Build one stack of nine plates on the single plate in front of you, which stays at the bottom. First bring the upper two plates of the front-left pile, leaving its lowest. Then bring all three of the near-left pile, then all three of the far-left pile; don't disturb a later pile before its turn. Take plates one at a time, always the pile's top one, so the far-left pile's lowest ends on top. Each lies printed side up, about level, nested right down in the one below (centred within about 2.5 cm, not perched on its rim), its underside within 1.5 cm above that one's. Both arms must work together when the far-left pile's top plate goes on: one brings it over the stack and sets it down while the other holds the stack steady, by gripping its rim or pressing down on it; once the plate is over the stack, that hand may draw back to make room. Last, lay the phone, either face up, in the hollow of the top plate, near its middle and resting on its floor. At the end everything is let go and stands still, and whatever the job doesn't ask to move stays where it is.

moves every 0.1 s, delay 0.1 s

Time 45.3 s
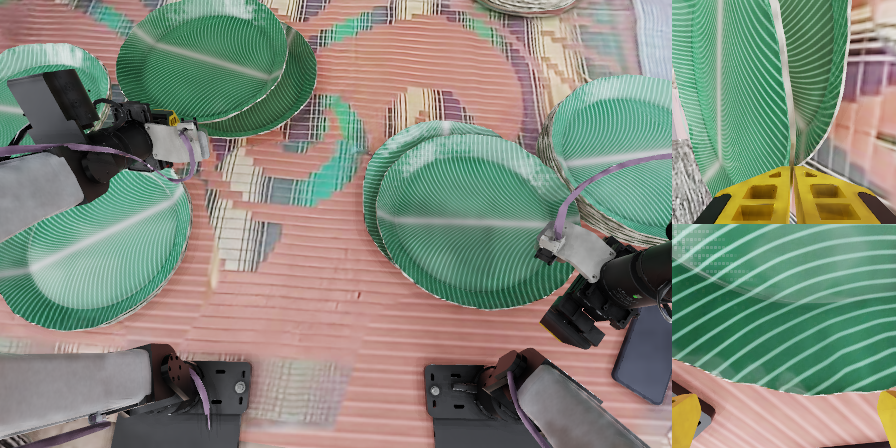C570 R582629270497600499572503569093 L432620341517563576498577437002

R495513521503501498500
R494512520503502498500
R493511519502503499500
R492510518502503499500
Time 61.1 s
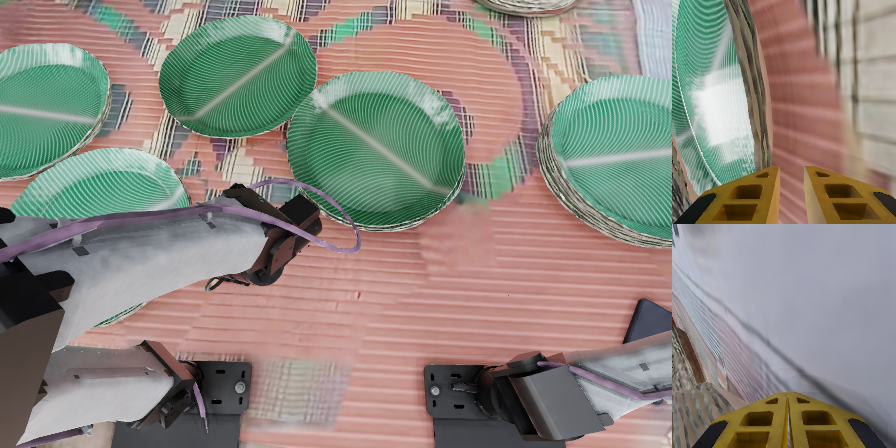C570 R678638321498561579494579439000 L441633288428566521566575488012

L487491493493503508500
L489491494494503508500
L489491494494502508500
L489491494494502508500
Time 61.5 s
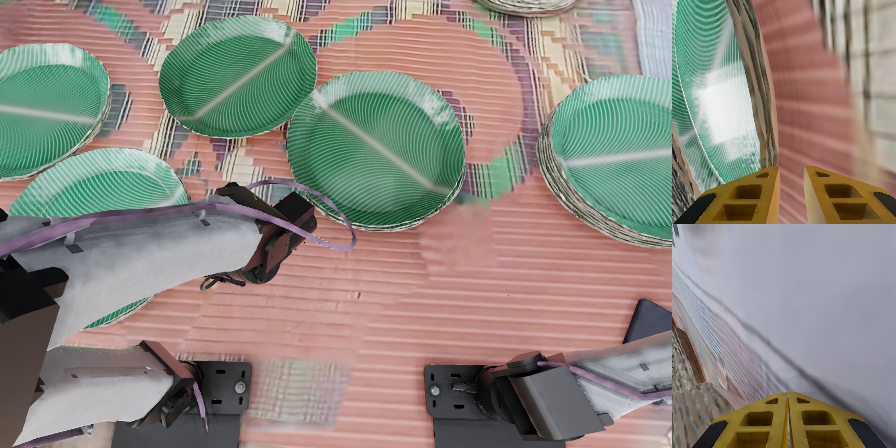C570 R678638321498561579494579439000 L440633288428566521564575486012

L489492493494502507500
L491493494495501506500
L494495495496501504500
L496497496498500502500
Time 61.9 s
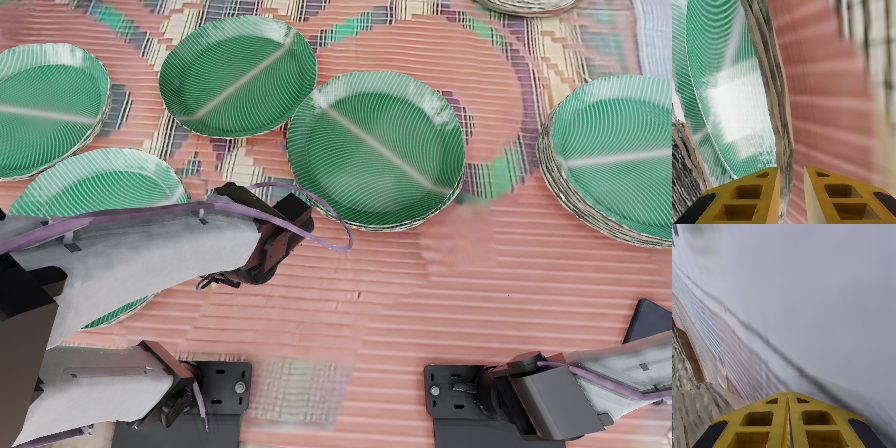C570 R678638321498561579494579439000 L438631287425563520560578481012

L498499498
hold
hold
hold
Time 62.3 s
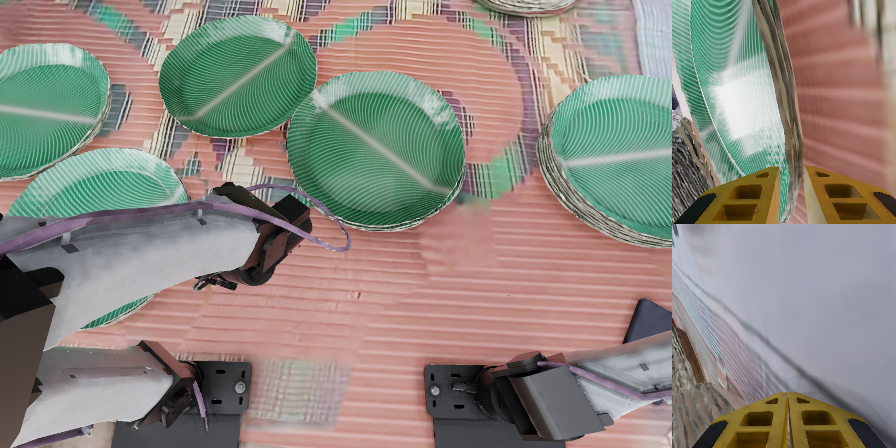C570 R678638320498561579494579439000 L438631286424562519559578481012

hold
R495500500
R490499501
R486500501
R484501502
R484502504
R484504504
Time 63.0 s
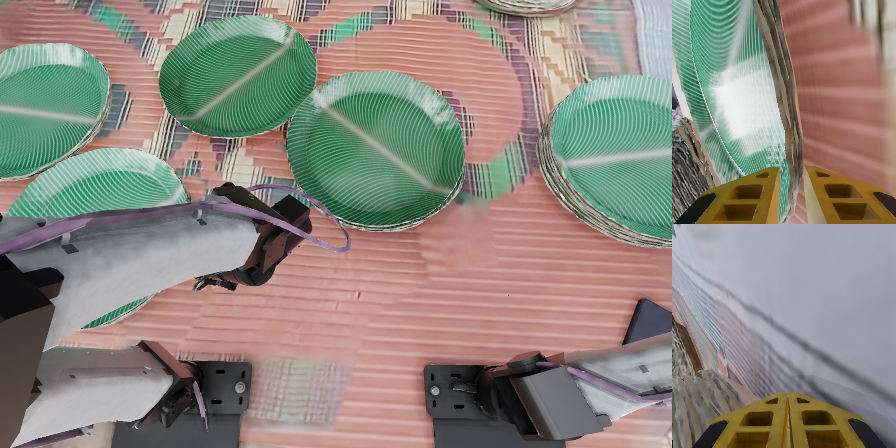C570 R674637320498561579495579439000 L438631286424562519559578481012

R484505504
R484504504
R481504505
R479505506
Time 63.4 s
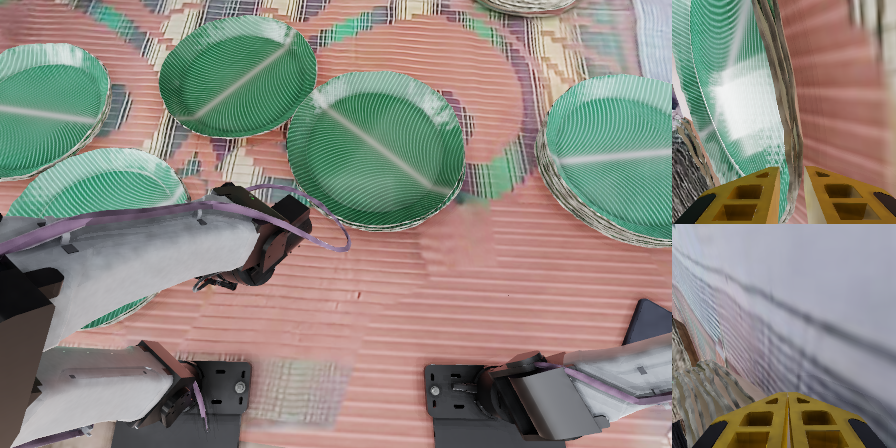C570 R671636320500561579496579439000 L438631287424562519560578481012

R478506506
R478507506
R478508505
R478508505500500503500
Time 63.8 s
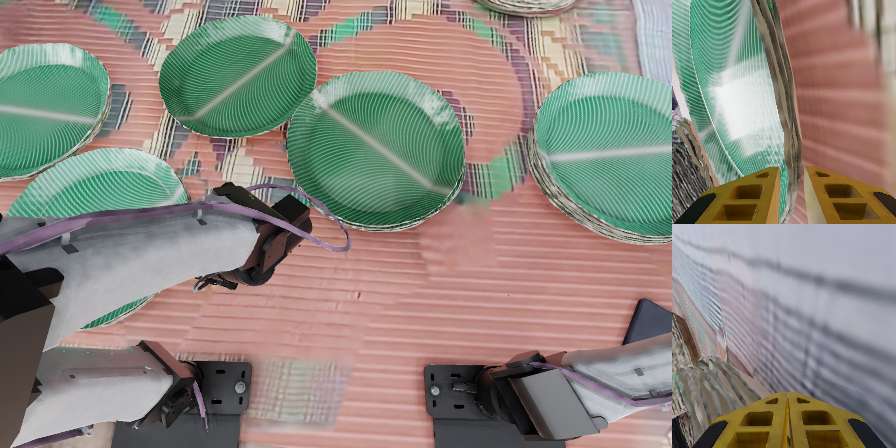C570 R666636321500561579497579439000 L438631287424563520560578481012

R479508505500500503500
R480508504500500503500
R484508504500500503500
R488508503500500503500
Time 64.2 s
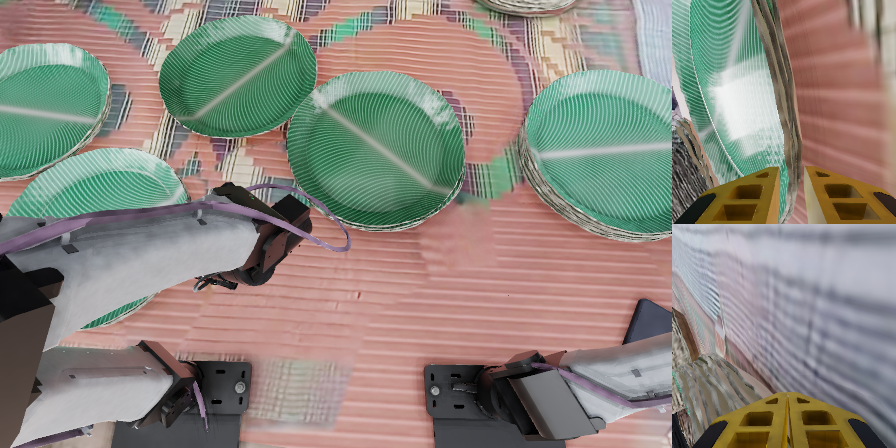C570 R662636321501560580497580440000 L438631287424563520560578481012

R490508503500500503500
R490508503499500504500
R490508502499500504500
R490508502499500504500
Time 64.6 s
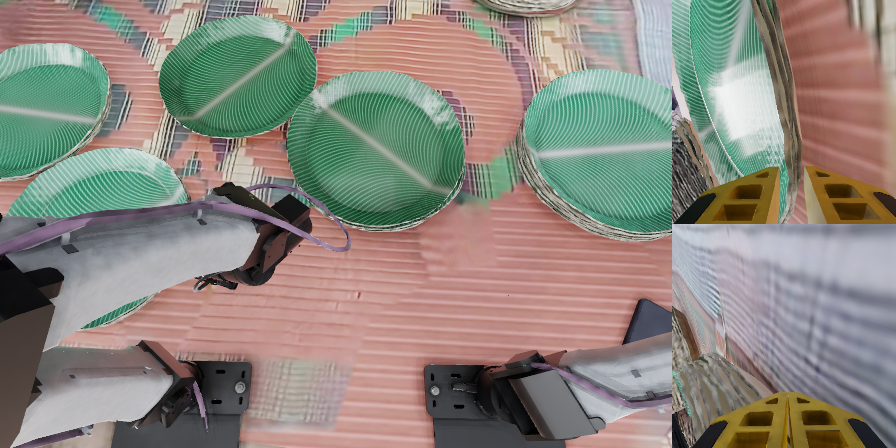C570 R662636321501560580497580440000 L438631287424563520560578481012

R491508502499499503500
R493507502499499503500
R496504501
R497504499
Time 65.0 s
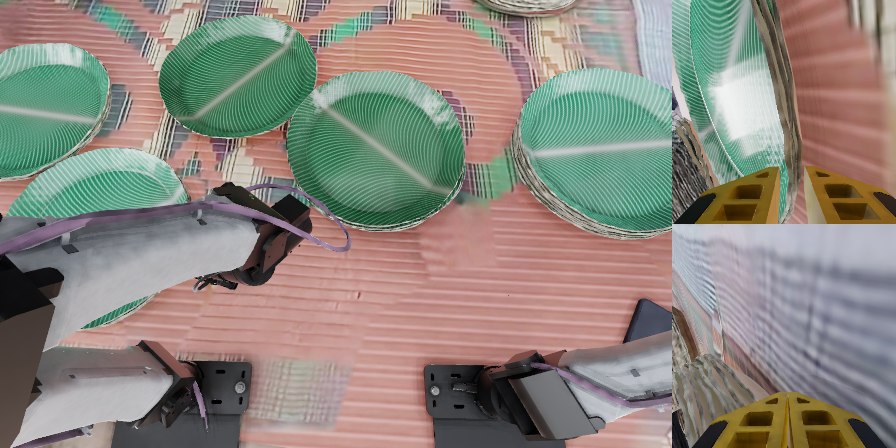C570 R660637322499561579496579439000 L438631287424563520560578481012

R498504498
R498504499
R498504499
R499503499
R499503499
R499503499
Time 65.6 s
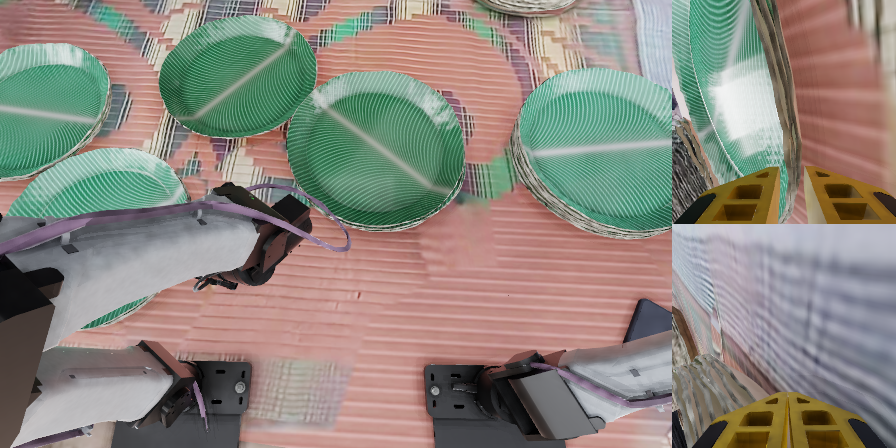C570 R660637322499561579495579439000 L438631287425563519560578481012

R500502499
R500502499
R500502500
R500502500
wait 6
R506501505501498500500
R511501510501496500500
R511500516501492500500
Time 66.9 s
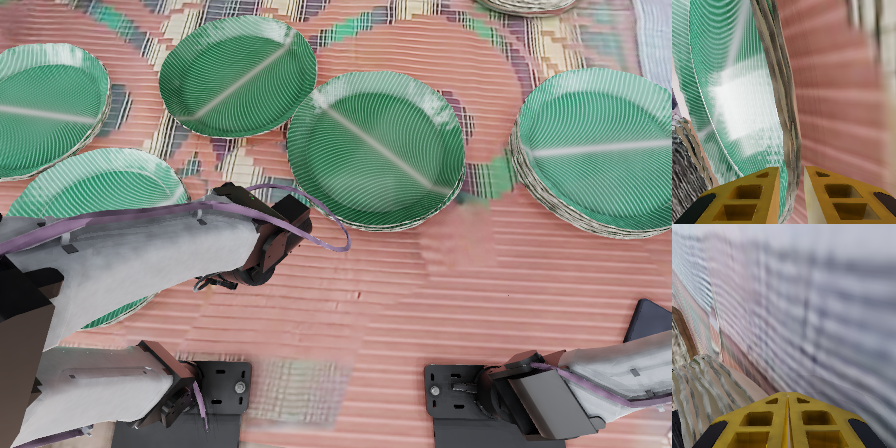C570 R660638323497561579494579439000 L438631287425563519560578481012

R510497518500490498500
R505495519500488498500
R501495518500487498500
R499497517500487499500
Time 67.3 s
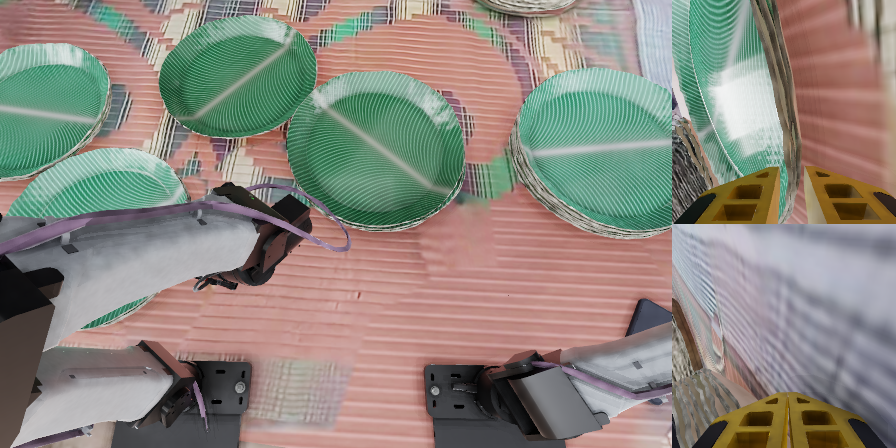C570 R664638330488560579502580440000 L438631287425563519560578481012

R498498515499487499500
R497498515499486499500
R496497515499486500500
R493497514499487500500
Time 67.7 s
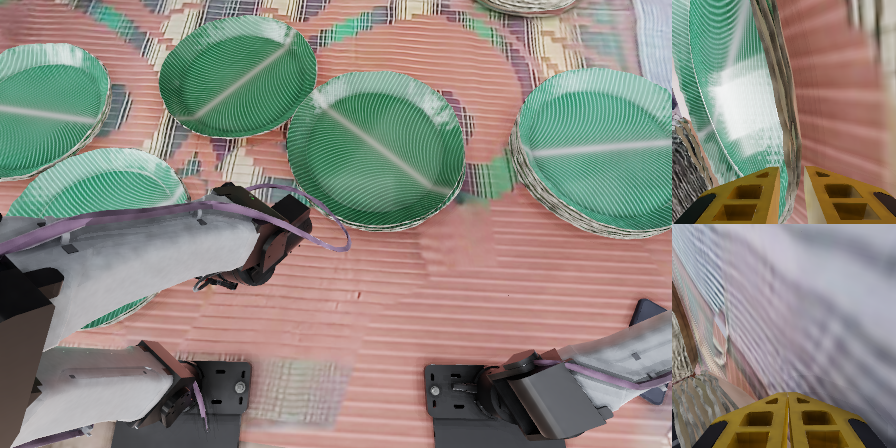C570 R665638335480560577511580441000 L438631287425563519560578481012

R489499512499487501500
R483499506499490502500
R481499501499493502500
R479499496498497503500
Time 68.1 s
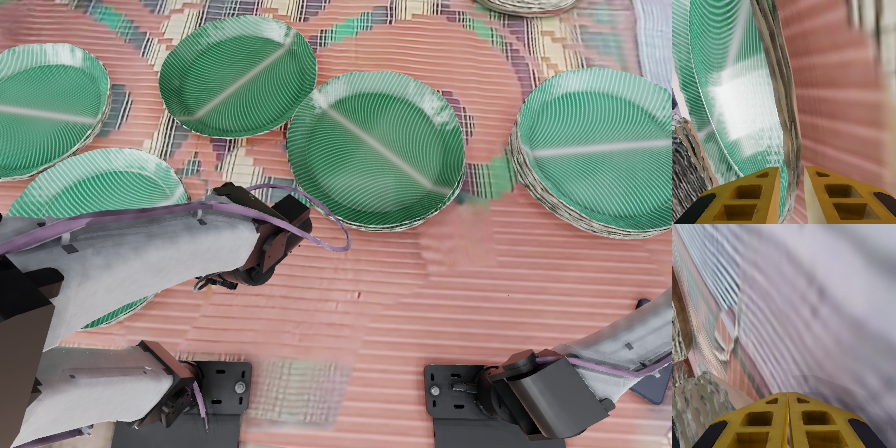C570 R662639339471559576517581444000 L438631287425563519560578481012

R485495496
R489496497497500499500
R491496499497500498500
R493496500497500498500
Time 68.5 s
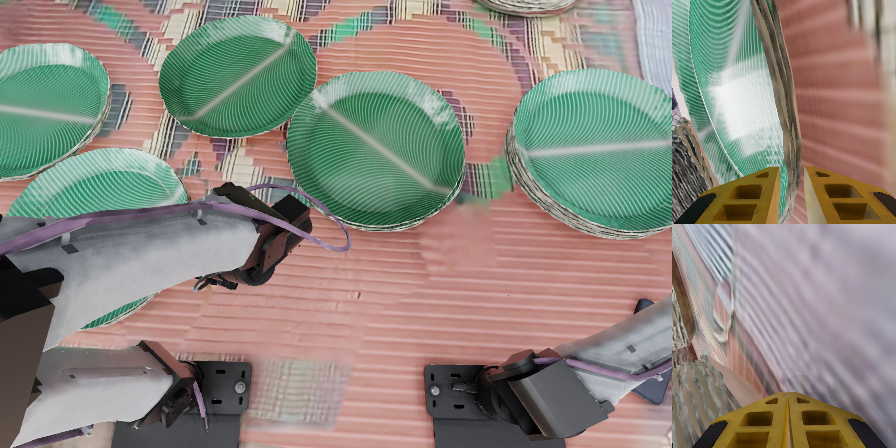C570 R658638338469557576516582445000 L438631287425563519560578481012

R495496501497500498500
R502493498496500498500
R506490495496500498500
R508477487496498496500
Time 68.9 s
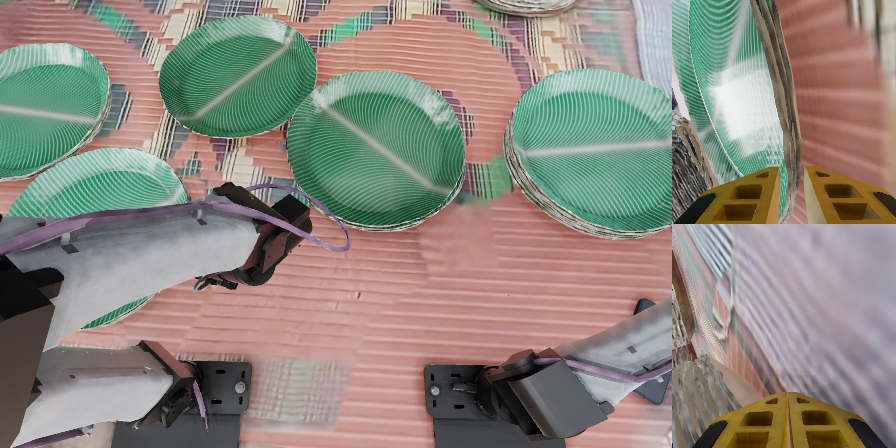C570 R658637337469558575515581444000 L438631287425563519560578481012

R509469480497497493500
R504458469496495492500
R499450460496494491500
R488436453496492487500
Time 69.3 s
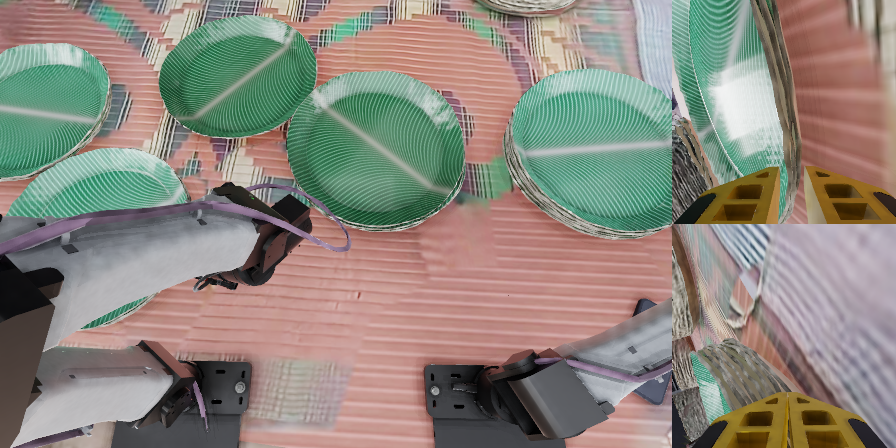C570 R659628333468560573522580444000 L438631287425563519560578481012

R477426450496490484500
R465413450497488481500
R462409452499487477500
R447422459498484474500
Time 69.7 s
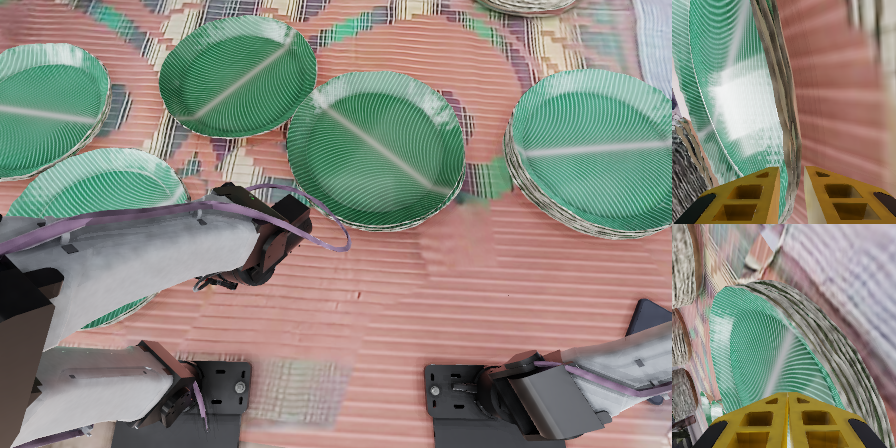C570 R649604317470566569539574446000 L438631287425563519560578481012

R434437466496481473500
R423451476494479471500
R419456487495477467500
R417461493495476465500
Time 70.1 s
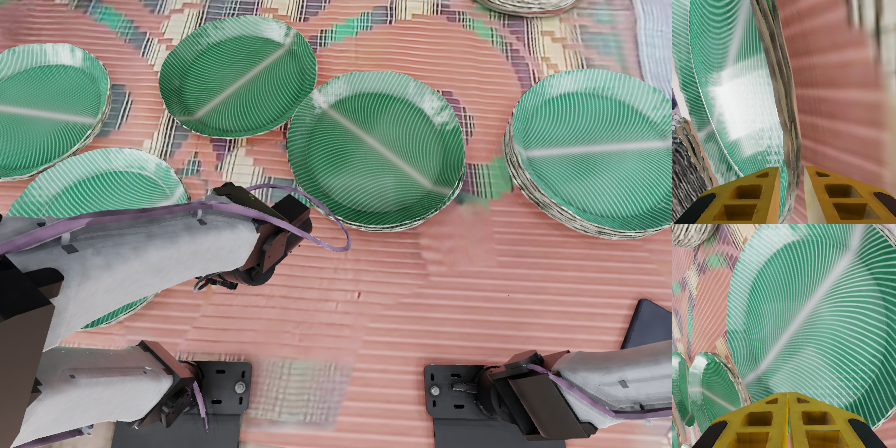C570 R622589310472575560566560455000 L438631287425563519560578481012

R421461494496477464500
R426462493497479464500
R428465492497480464500
R433468491497483466500
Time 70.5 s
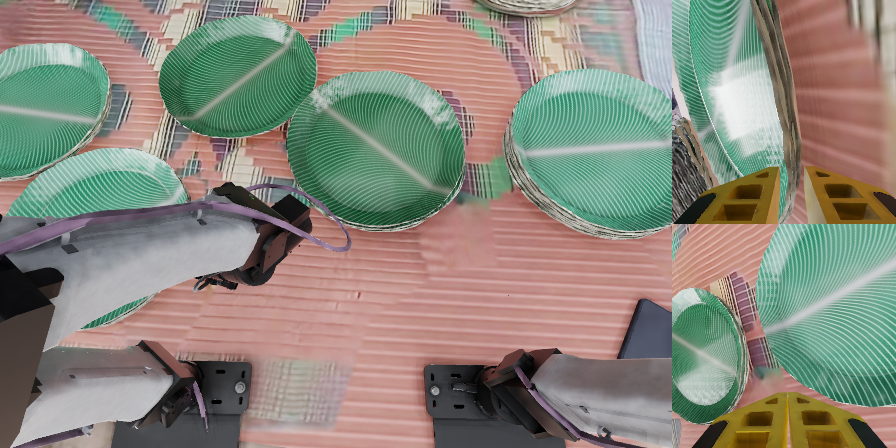C570 R596579310479583553589538475000 L438631287425563519560578481012

R439470491497485468500
R453474492497491473500
R463479491497495477500
R479482492498500481500
